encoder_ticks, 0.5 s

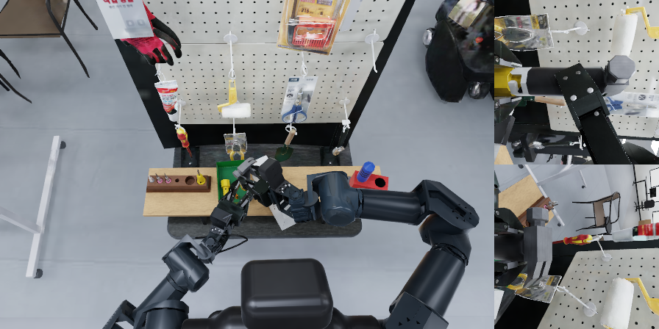R joints -78 -43 82 -129 -100 23 -45, 434 64 411, 64 63 -44, 70 -72 -2, 30. L joints 10 37 -28 -134 27 15 17, 434 69 331, 89 -46 0, -46 -89 -1, 32. Camera 15 48 1322, 44 1 -90, -1 -100 -2
1164,1563,2985,580,905,2309,1539,30,2159,2466,1732,518,2350,2223,2242,32

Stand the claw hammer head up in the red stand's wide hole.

1167,1560,2986,580,907,2308,1541,0,2286,2540,1786,480,2349,2137,2256,41
